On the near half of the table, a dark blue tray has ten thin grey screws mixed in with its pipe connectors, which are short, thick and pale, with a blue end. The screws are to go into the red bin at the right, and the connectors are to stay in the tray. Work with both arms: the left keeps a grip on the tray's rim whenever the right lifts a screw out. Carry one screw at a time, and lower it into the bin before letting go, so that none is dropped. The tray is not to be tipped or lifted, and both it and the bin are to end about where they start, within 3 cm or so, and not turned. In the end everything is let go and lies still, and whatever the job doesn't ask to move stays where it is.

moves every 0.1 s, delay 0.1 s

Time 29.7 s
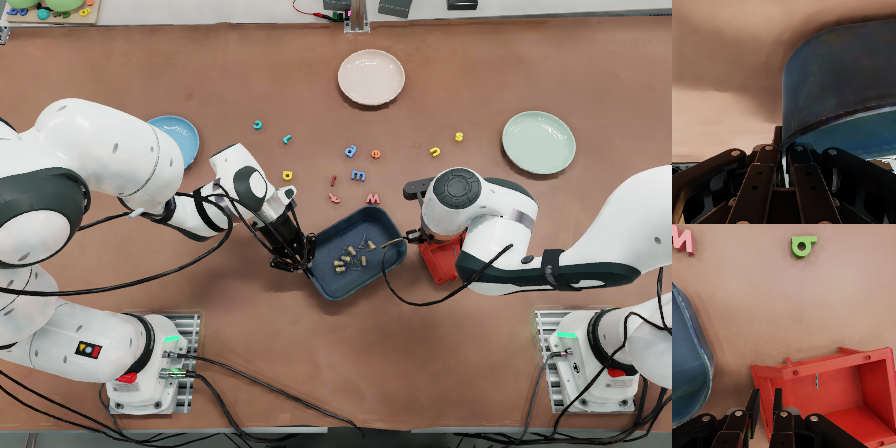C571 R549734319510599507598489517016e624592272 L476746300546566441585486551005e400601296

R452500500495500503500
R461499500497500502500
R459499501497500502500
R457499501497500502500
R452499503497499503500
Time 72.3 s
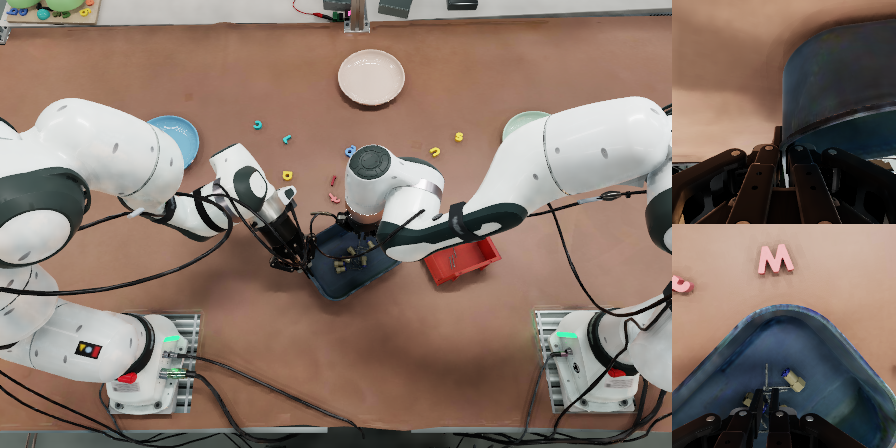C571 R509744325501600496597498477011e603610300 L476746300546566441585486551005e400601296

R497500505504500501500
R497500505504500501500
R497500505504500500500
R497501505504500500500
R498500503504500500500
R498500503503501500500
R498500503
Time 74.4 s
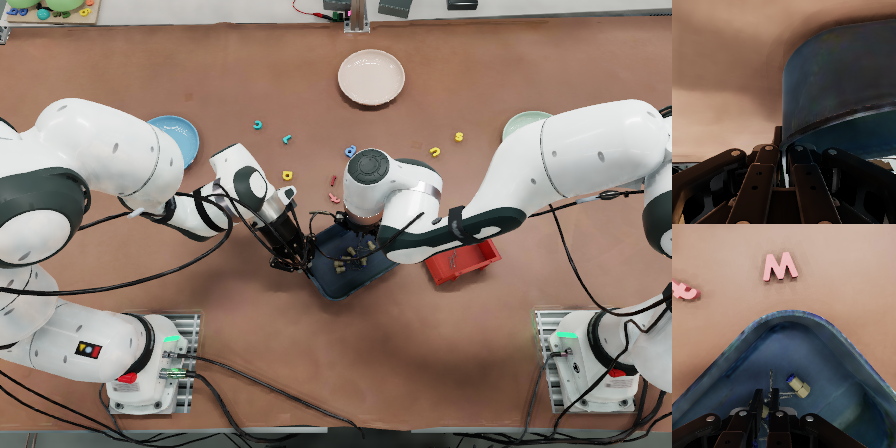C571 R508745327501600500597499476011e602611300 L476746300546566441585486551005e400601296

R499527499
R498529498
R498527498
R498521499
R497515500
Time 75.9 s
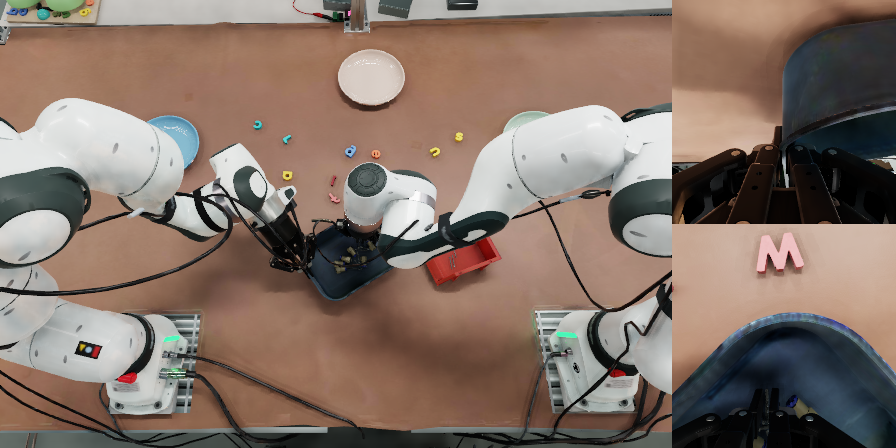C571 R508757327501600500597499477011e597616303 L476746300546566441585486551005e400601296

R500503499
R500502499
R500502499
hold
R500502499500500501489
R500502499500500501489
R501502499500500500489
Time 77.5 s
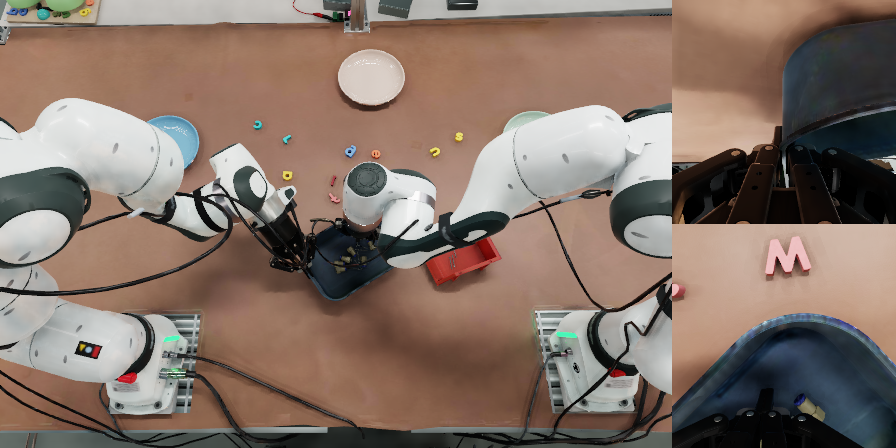C571 R506755327499600501597501477002e598616303 L476746300546566441585486551005e400601296

R508453495
R509465494497500499498
R509482495496499499498
R508495494495499499498
R507502494495499499498
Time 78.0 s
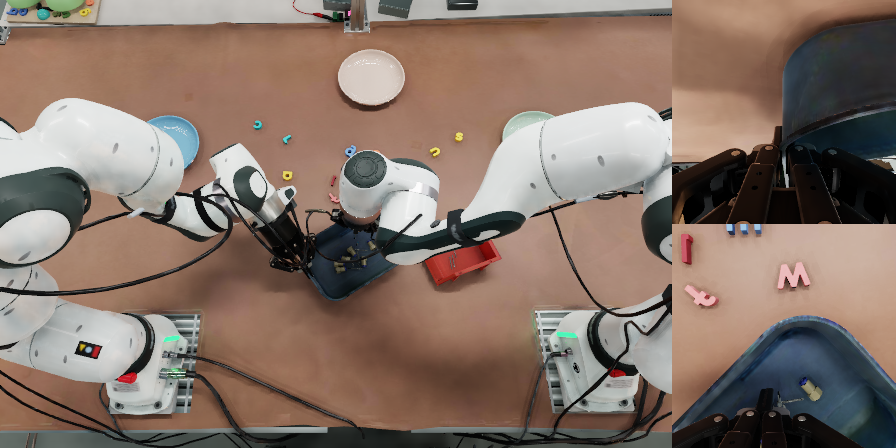C571 R505743329499600504597502476002e602610298 L476746300546566441585486551005e400601296

R505505494495499499498
R503506495495499499498
R502505496495499499498
R501503497496499499498
R501500498496499500498
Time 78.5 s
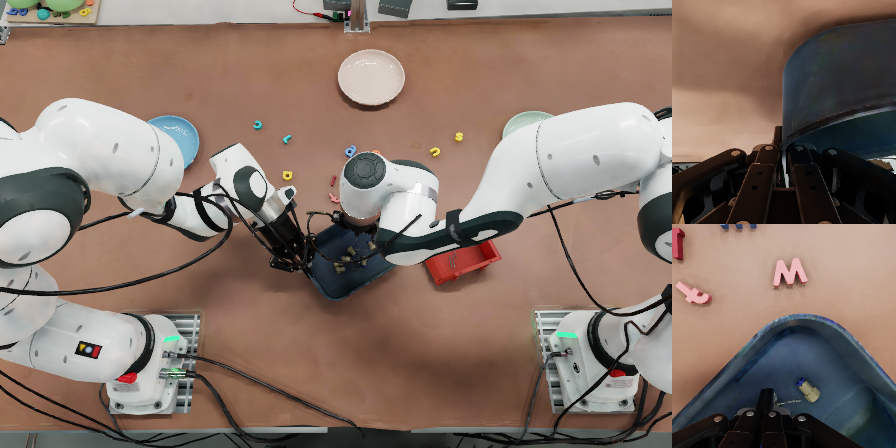C571 R506745328500600503597501476002e601611299 L476746300546566441585486551005e400601296

R500498498496499500498
R500498498496499500498
R500497498496499500498
R501498498496499500498
R501498498496499500498
R501498498496499500498
R501498498496499500498
R501498498496499500498
R501498498497499500498
R500498498
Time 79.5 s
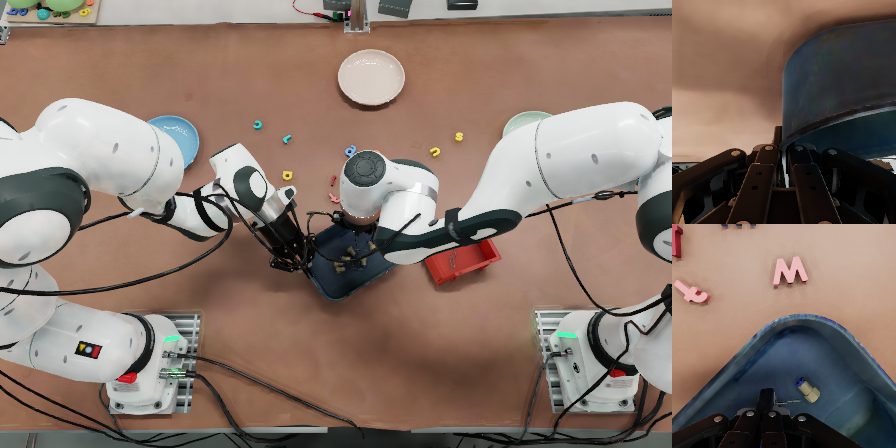C571 R506745328500600502597501477002e601611299 L476746300546566441585486551005e400601296

R500498497
R500499496
R500499496
R503489495498497498498
R505480495498495497498
R518470493499492495498
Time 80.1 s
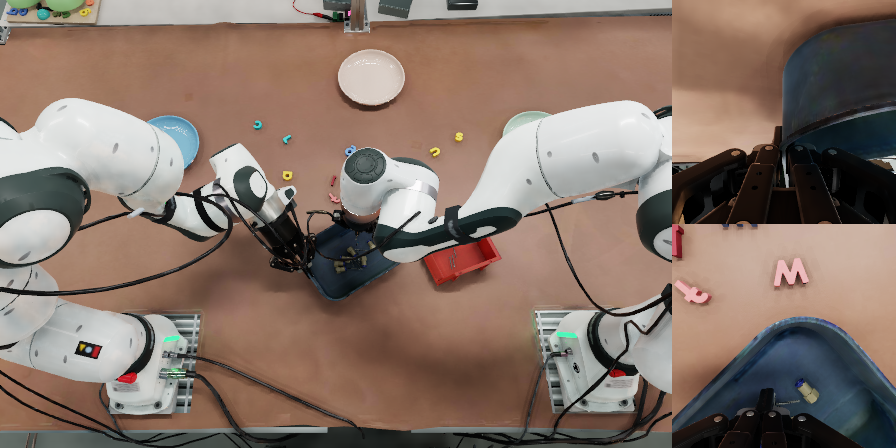C571 R506744328500600501598500478002e602611299 L476746300546566441585486551005e400601296

R532462491500489494498
R546464489501489494498
R556470487502490494498
R562478486502492494498
R565485484502493495498
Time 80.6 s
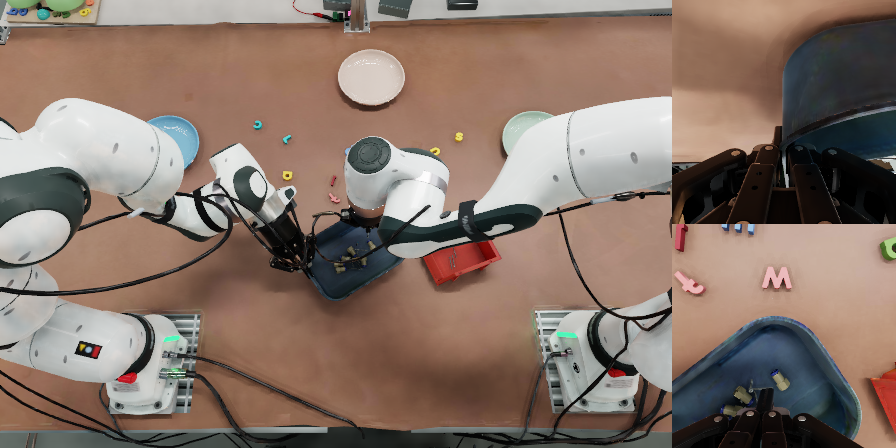C571 R514735327506600500599494491002e607605295 L476746300546566441585486551005e400601296

R566489484502494495498
R565492485502494496498
R564493486503494496498
R562494486503493497498
R560494487503493497498
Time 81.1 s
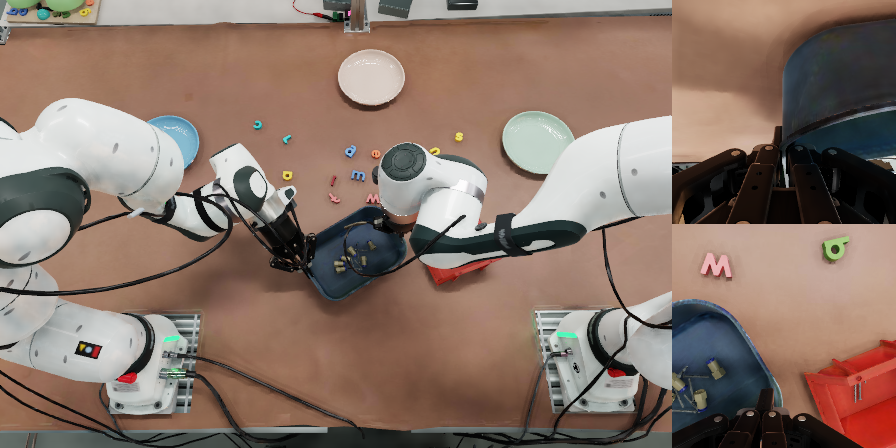C571 R534733323513599500599487500002e616598286 L476746300546566441585486551005e400601296

R560494487503493498498
R560494488504493498498
R560494489504493498498
R559500490505493497498
R558506491505492497498
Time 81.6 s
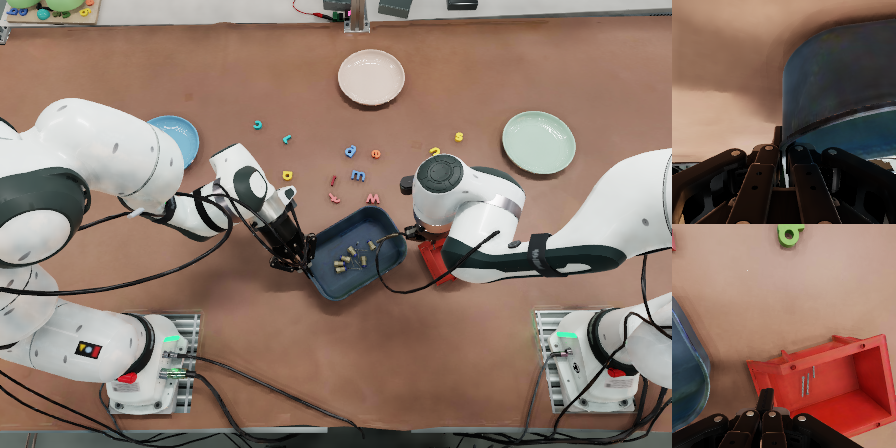C571 R552733318518598501598482510002e623593275 L476746300546566441585486551005e400601296

R548508493504493498498
R540520495504496499498
R532527498503498500498
R525527501503499500498
R519529503503499500498
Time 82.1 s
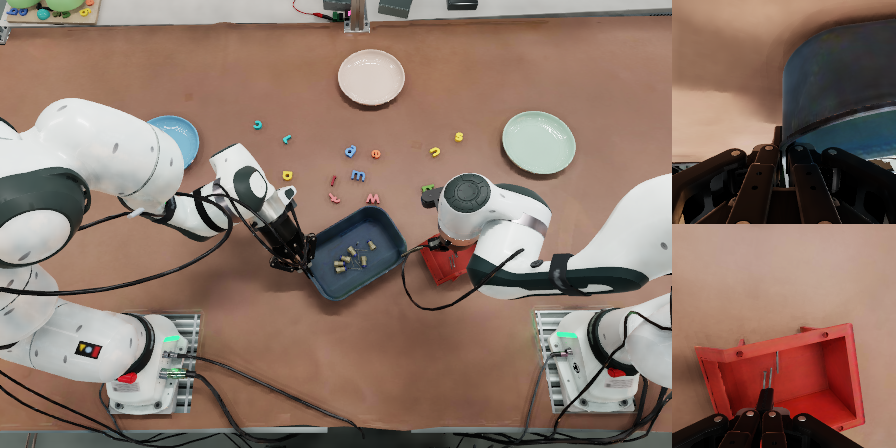C571 R565739315520598503597480516002e626592270 L476746300546566441585486551005e400601296

R512529503503500500498
R508529502
R506525501
R505522500
R505518502
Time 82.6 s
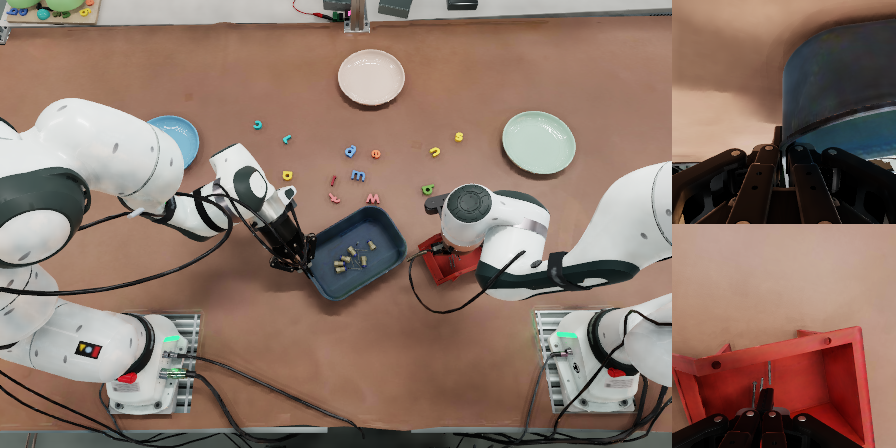C571 R568748315521598504596479517002e624593276 L476746300546566441585486551005e400601296

R504515503
R503513503
R503512503
R502512503
R502512503
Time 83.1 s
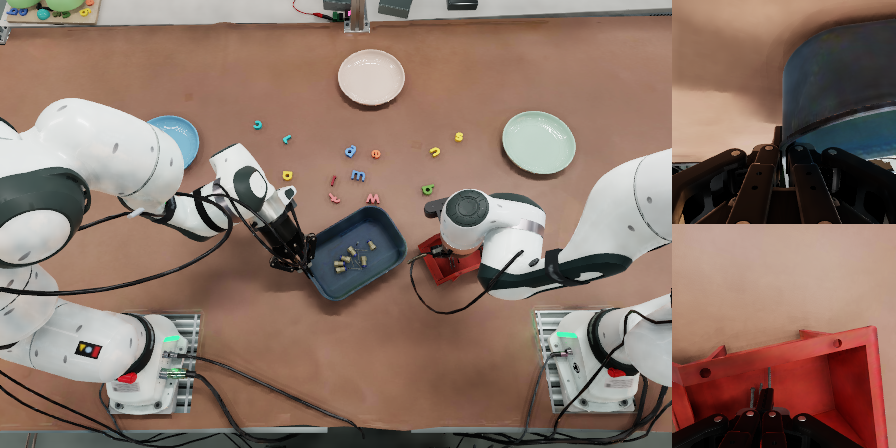C571 R569752315521598504596479517002e622595281 L476746300546566441585486551005e400601296

R501510503
R501507503
R500505503
R500503503
R501502503
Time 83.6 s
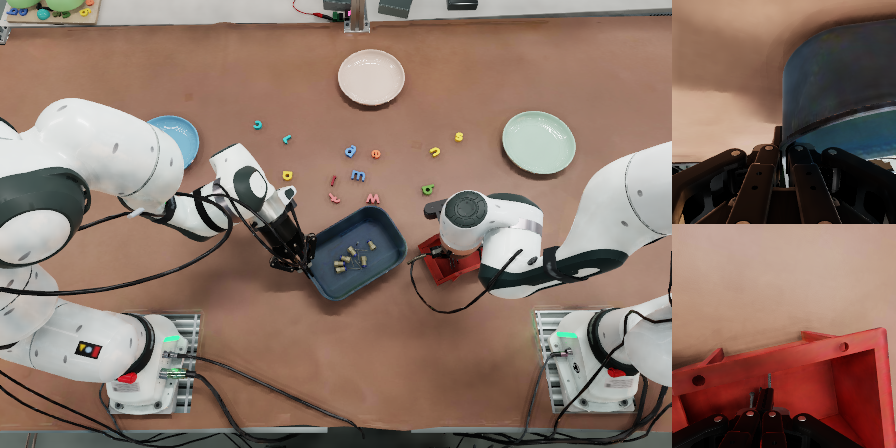C571 R569754315521598504596479517002e621596284 L476746300546566441585486551005e400601296

R501502502
R501502502
R501502502
R501502502
R501502502
R502503502
R502503500
R502502499
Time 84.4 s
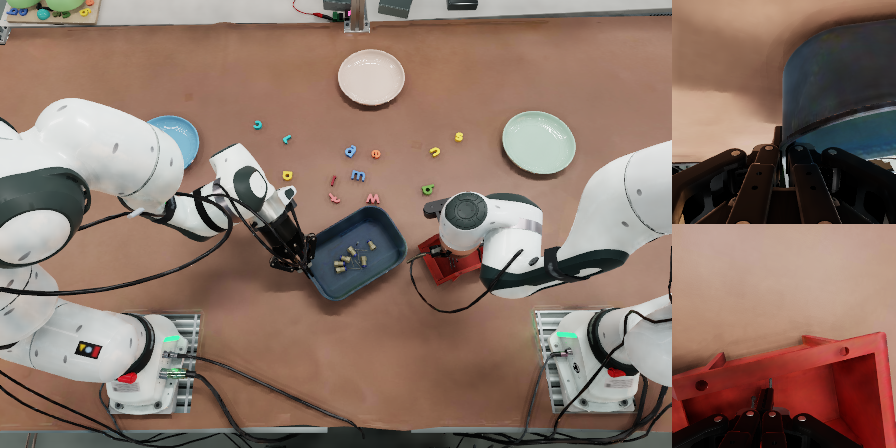C571 R568754316520598506596479516002e621596284 L476746300546566441585486551005e400601296

R502501498
R502501499
R502500499
R502500499
R502500499
R502500499
R502500499
R502500499500500500515
R502500499500500500515
R502500499500500500515
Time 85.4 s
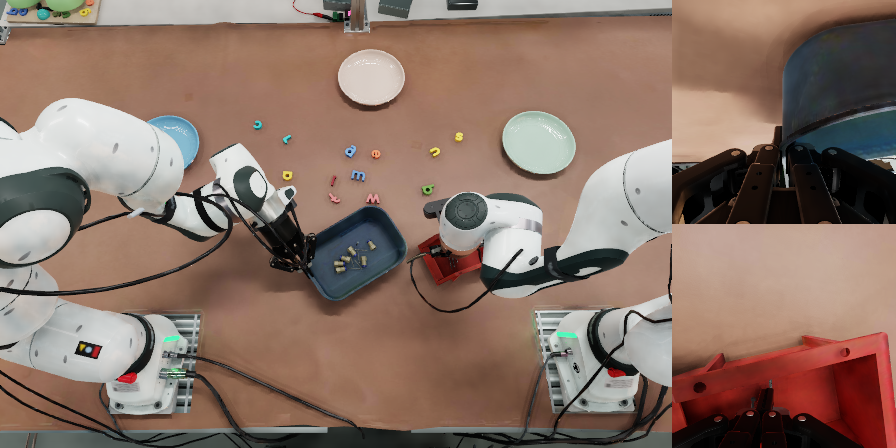C571 R568755316520598506596479516007e620596284 L476746300546566441585486551005e400601296

R502500499
R502489499
R502478498
R500458499
R500439499
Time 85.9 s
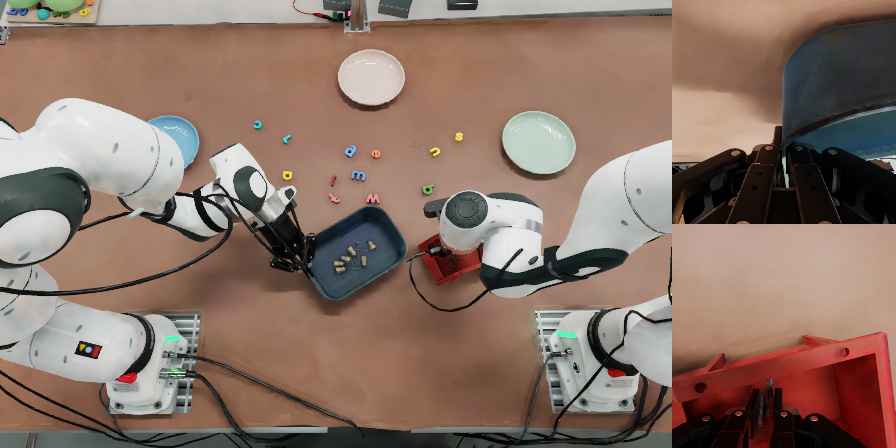C571 R568754316520598505597480515016e621595283 L476746300546566441585486551005e400601296

R489437501502497500500
R478443503502496501500
R471456500501496502500
R462473497497496503500
R456486496495496503500
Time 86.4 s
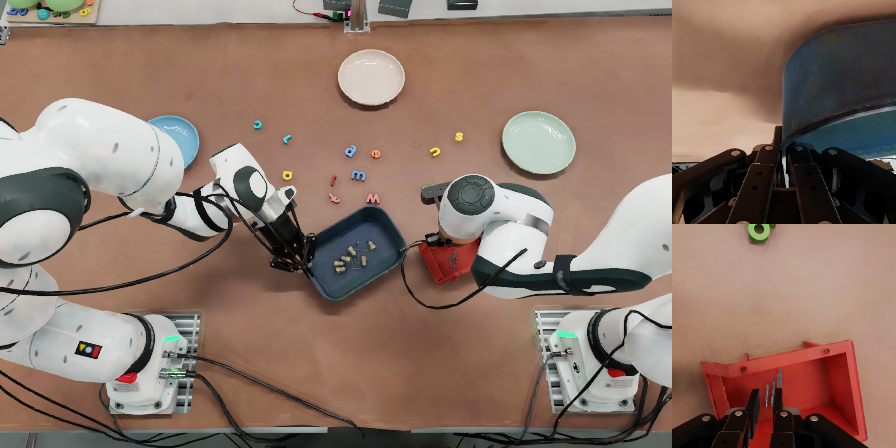C571 R562737319517598509597482517016e627592269 L476746300546566441585486551005e400601296

R452493496494496503500
R448498496493496503500
R446501497492496502500
R446502498493496502500
R445502500494496502500
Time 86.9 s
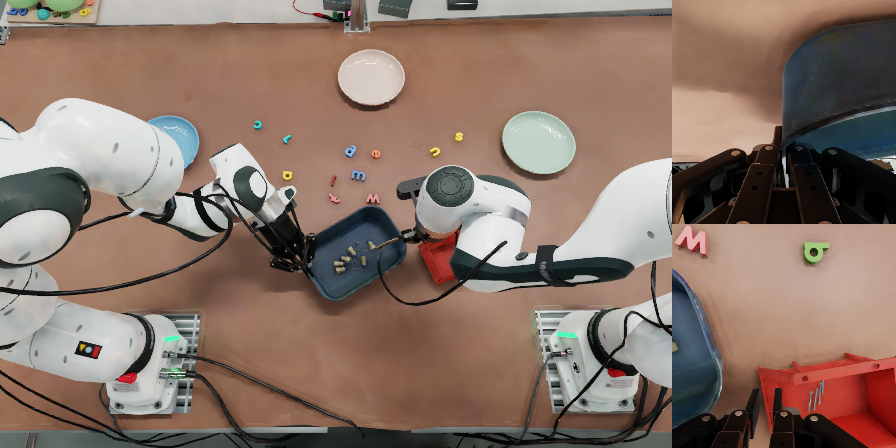C571 R546734320510599507597489521016e623593275 L476746300546566441585486551005e400601296

R445502501495496502500
R446501501496497502500
R446501501496497501500
R446501502496497501500
R447501502496497501500
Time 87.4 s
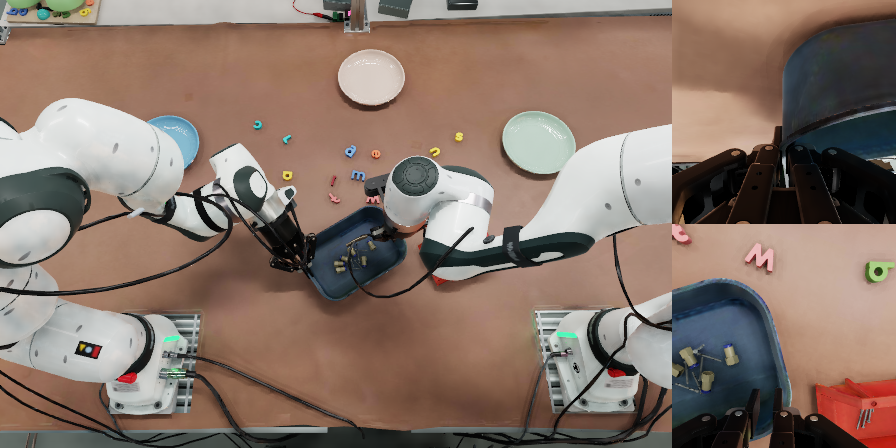C571 R527735321504600504596495526016e616598286 L476746300546566441585486551005e400601296

R451506503496497501500
R457509503497497501500
R464511503497497501500
R471509502497498500500
R478510501
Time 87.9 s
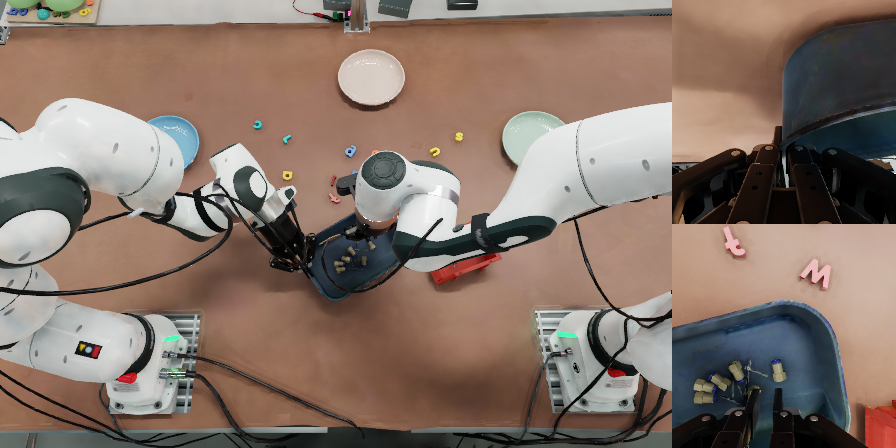C571 R513737322500600501596500529016e608604295 L476746300546566441585486551005e400601296

R483509501
R486509500
R488508500
R488507500
R489504500
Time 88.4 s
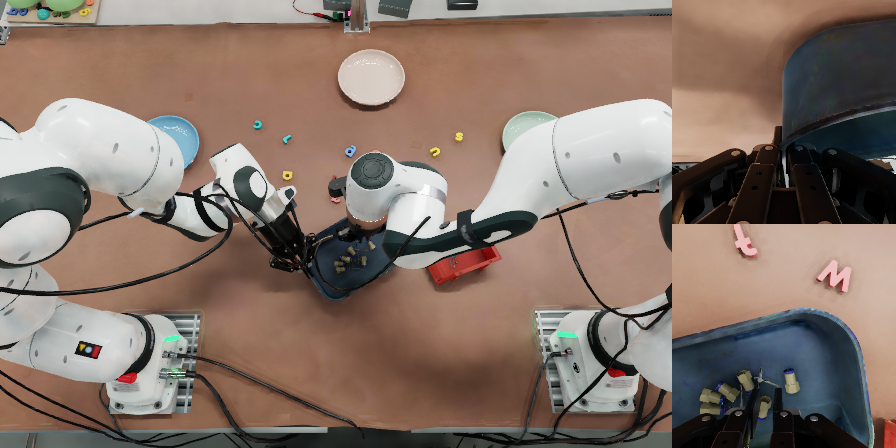C571 R509742323500600500595500530016e605608299 L476746300546566441585486551005e400601296

R490504500
R491505500
R491504500
R491502499
R491500499
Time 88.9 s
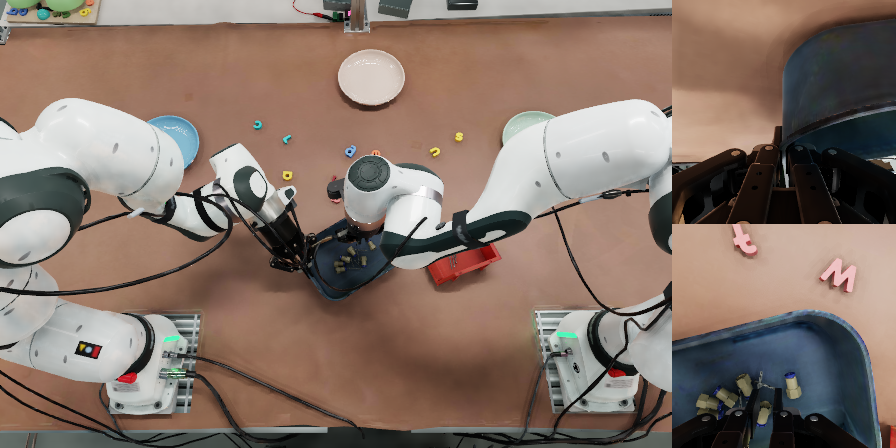C571 R509745323501600499595499530016e603610300 L476746300546566441585486551005e400601296

R491498499
R491497500
R491497500
R493498500
R495499500
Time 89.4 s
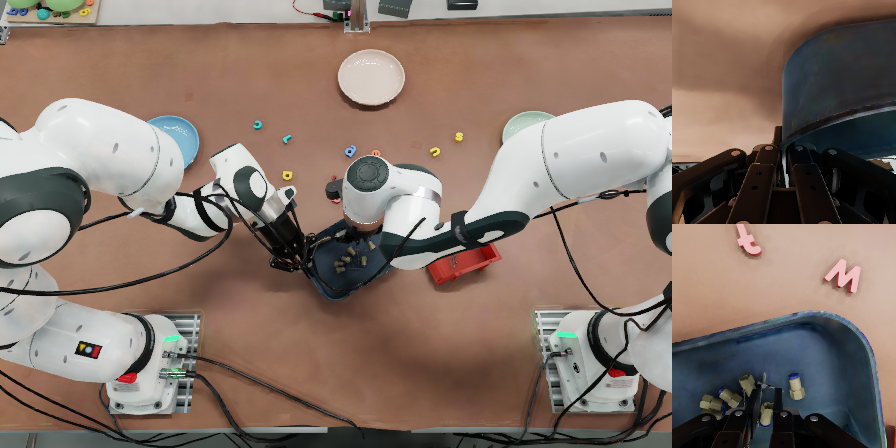C571 R508745323500600500595500530016e603610300 L476746300546566441585486551005e400601296

R496500500
R496499500
R495499500
R496499500
R497499500
R498499500
hold
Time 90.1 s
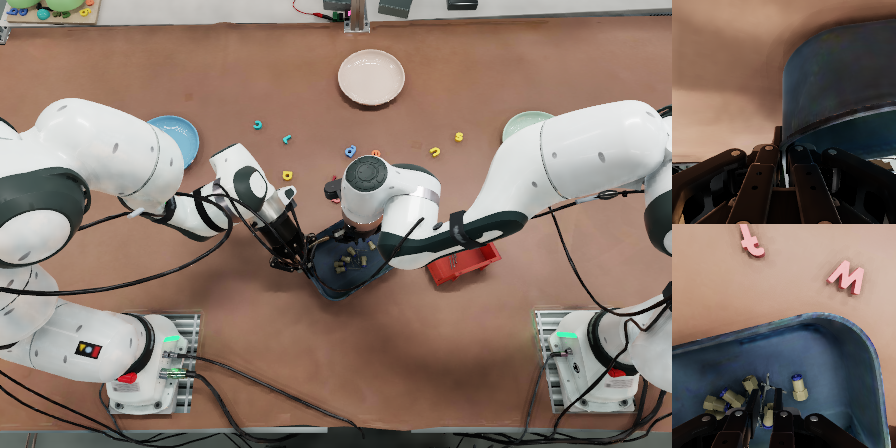C571 R507745323500600500595500530016e602610300 L476746300546566441585486551005e400601296

hold
hold
hold
hold
hold
hold
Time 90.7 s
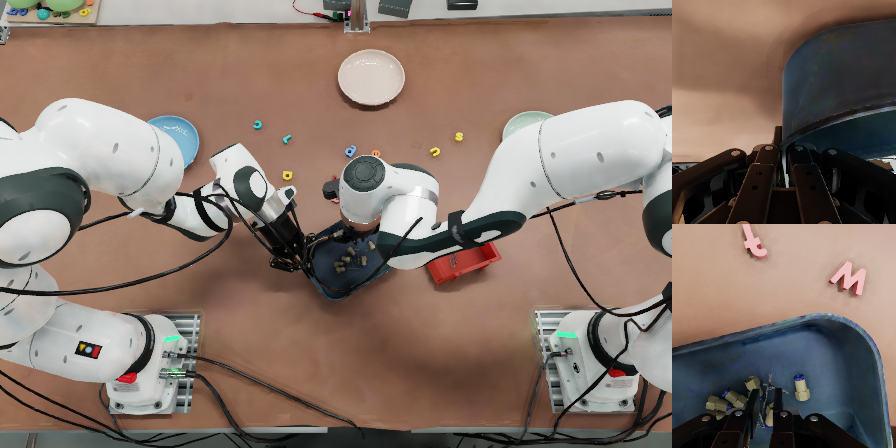C571 R506744323500600500595500530016e602611300 L476746300546566441585486551005e400601296

hold
hold
R499506500
R498512500
R498517500
R497521500
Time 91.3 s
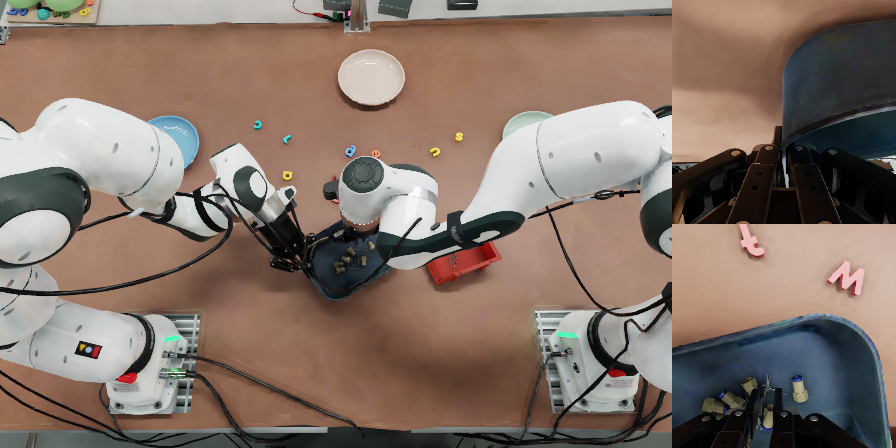C571 R507746323502600500595498530016e601611300 L476746300546566441585486551005e400601296

R496520500
R495519501
R494514501500500503500
R494510500500500503500
R494505500501500503500
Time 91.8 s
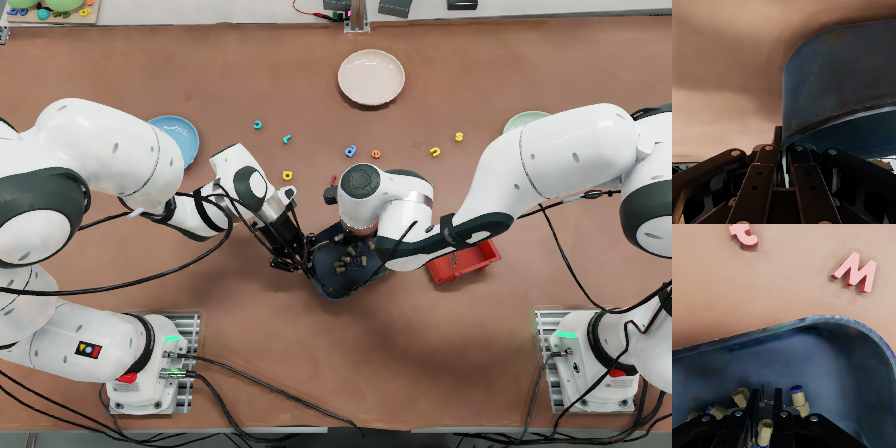C571 R507753323503600499595497530016e599615303 L476746300546566441585486551005e400601296

R495502500
R495501500
R496500500
R496500500500500503484
R496500500500500503484
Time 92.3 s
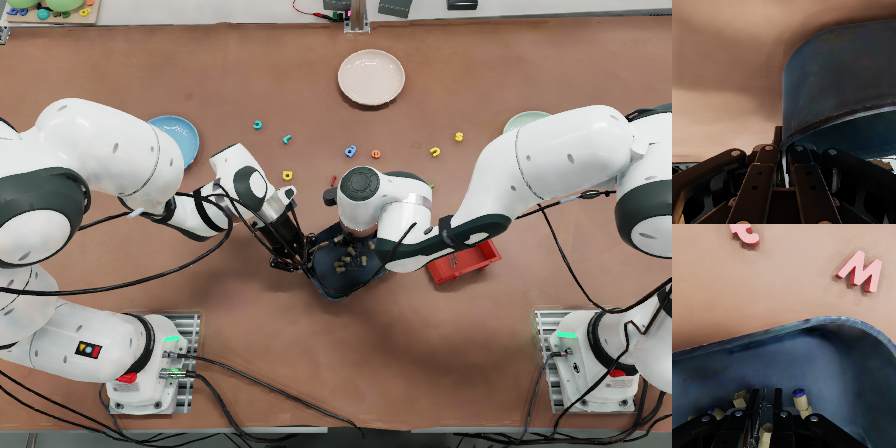C571 R507754323503600500595497530016e598616303 L476746300546566441585486551005e400601296

R496500500500500503484
R497500500500500502495
R497500500500500502495
R498500499500500502495
R498500499
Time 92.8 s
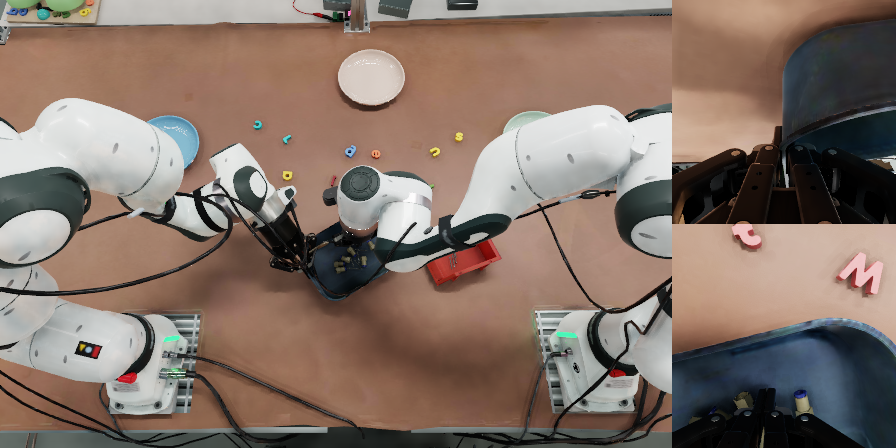C571 R506754323502600500595498530005e598616303 L476746300546566441585486551005e400601296

R498500499
hold
hold
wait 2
R502501499
R503500499
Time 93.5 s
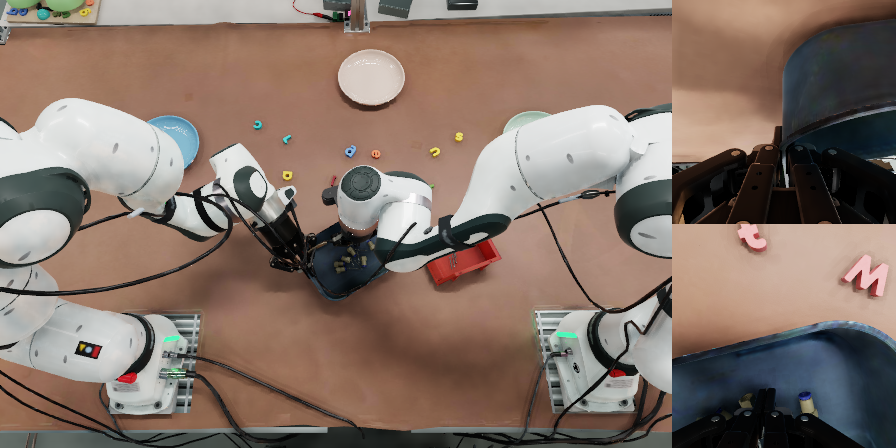C571 R505754323500600500595500530005e598616303 L476746300546566441585486551005e400601296

R504496498
R504491498
R504481498
R504470498
R505463498
R507458496
R510465495
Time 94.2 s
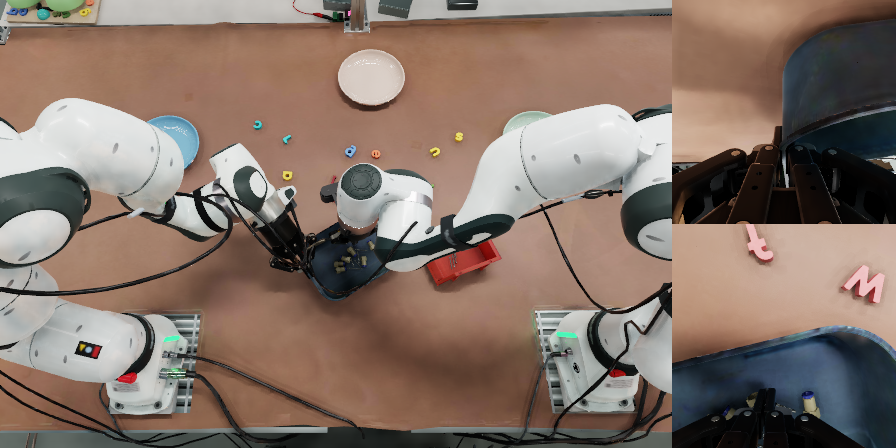C571 R504749324499600502595501531005e599614302 L476746300546566441585486551005e400601296

R511473494497500498495
R510485494496499498495
R509494494496499498495
R507499495496499498495
R505502495496499498495
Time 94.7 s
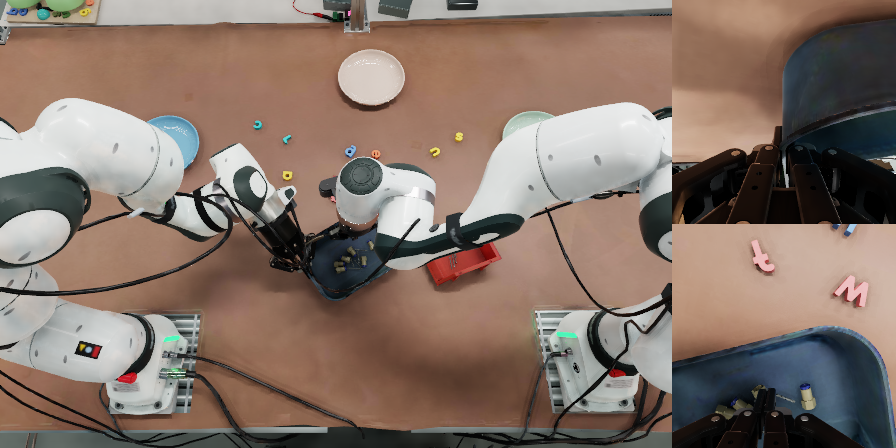C571 R504743325499600503595500530005e601611299 L476746300546566441585486551005e400601296

R503504496496499498495
R502504497496499499495
R501502497496499499495
R501500498497499499495
R500498499497499499495
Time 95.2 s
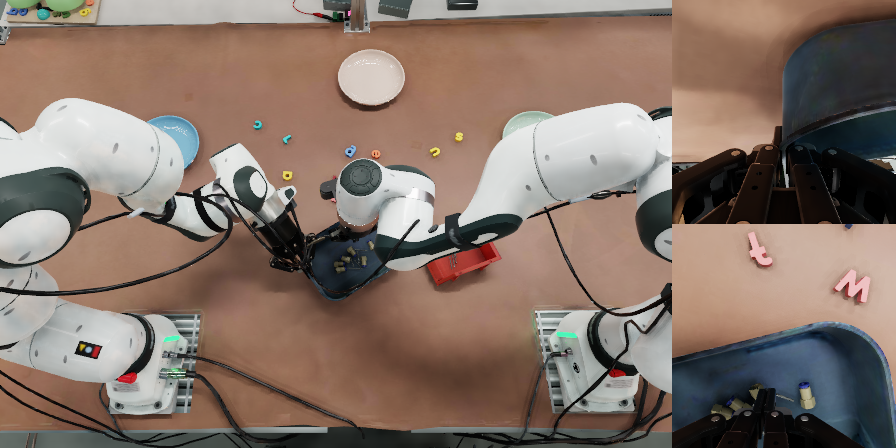C571 R504745324500600502595500530005e601612300 L476746300546566441585486551005e400601296

R500497500
R500497500
R500497500
R500497500
R500497499
R500497499
R500497499
R500498498
R500498498
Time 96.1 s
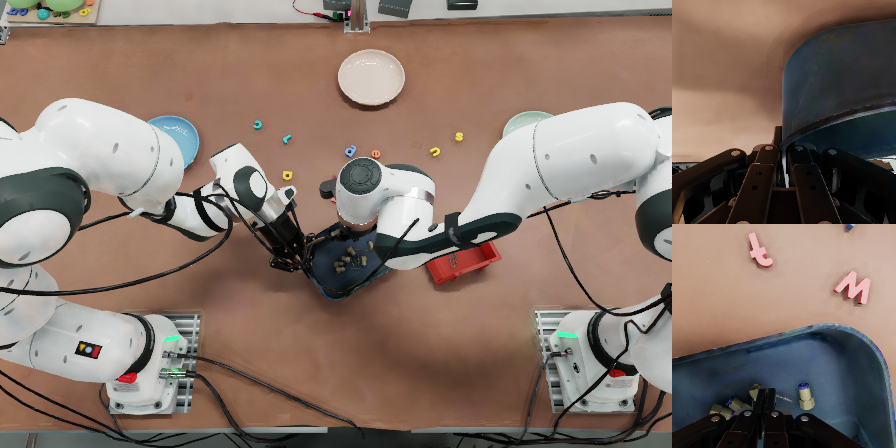C571 R504745324500600502595499531005e601612300 L476746300546566441585486551005e400601296

R499498498
R499499499
hold
R499500498
R499501498
